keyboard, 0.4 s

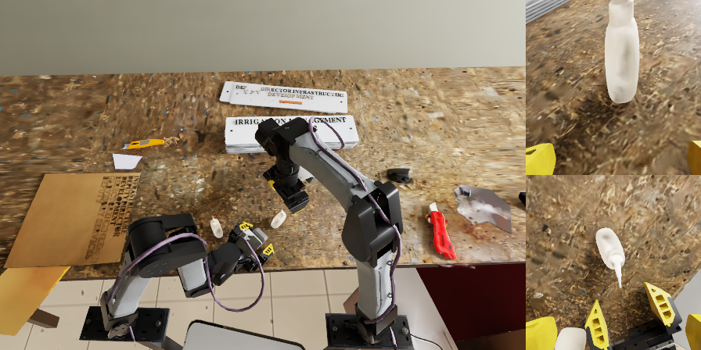R 64 746 446, 1 100 -3, 53 -3 -85, 74. L -4 888 390, 61 33 72, 71 18 -68, 75. Camera 914, 1 82 57, 100 -1 0

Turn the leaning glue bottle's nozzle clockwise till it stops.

L> d2 r7 w2 i1 l1
